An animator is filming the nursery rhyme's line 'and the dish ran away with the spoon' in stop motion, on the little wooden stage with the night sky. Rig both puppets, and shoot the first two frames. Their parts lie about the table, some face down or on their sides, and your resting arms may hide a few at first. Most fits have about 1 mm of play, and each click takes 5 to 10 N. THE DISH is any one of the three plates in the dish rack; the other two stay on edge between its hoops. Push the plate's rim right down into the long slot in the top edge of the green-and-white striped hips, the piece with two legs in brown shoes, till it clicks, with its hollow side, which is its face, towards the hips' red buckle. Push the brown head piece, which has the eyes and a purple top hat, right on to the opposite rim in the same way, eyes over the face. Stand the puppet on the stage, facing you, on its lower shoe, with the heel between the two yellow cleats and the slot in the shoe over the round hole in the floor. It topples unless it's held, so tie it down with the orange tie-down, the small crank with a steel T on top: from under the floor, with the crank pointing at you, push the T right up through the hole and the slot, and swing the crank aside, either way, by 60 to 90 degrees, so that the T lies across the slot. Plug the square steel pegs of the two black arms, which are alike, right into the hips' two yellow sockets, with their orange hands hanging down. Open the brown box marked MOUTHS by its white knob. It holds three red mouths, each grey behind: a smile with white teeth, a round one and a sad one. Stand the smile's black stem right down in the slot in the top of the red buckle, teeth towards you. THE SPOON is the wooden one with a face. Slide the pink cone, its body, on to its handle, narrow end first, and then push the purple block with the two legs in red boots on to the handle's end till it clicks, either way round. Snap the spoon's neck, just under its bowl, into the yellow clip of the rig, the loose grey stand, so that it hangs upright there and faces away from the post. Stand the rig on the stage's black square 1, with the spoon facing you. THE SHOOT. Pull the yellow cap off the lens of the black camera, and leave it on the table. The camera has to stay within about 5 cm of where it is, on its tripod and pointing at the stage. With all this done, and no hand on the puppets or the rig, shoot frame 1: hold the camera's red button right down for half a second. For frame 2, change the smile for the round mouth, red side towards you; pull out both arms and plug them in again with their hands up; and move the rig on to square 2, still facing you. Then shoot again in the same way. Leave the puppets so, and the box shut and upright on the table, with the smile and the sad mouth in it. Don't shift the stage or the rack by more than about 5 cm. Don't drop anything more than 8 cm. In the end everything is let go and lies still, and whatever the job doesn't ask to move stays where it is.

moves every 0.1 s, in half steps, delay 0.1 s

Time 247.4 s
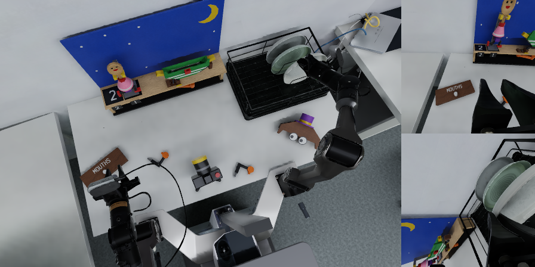C573 R591708388460553575559578477004 L426703279465545582592501538031

R489388490505498504497
R478386467513496507497
R472384446518494508497
R443388438518490510497
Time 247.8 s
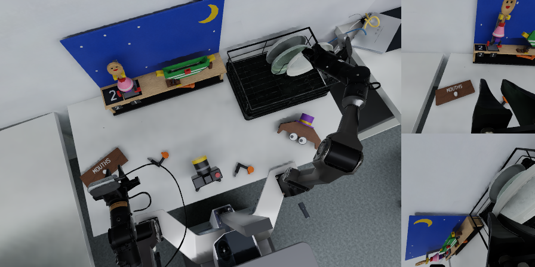C573 R588691385456548576558580483004 L426703279465545582592501538031

R419394440512488513497
R404416458502490513497
R402436472493490513497
R407452480490492511497
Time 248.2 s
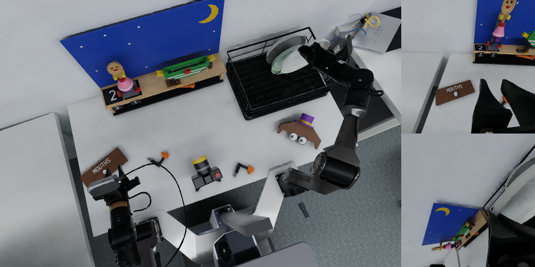C573 R577679379450543575554583488004 L426703279465545582592501538031

R437468486491496507497
R439468492492500506497
R433464498490502505497
R421460502489502507497
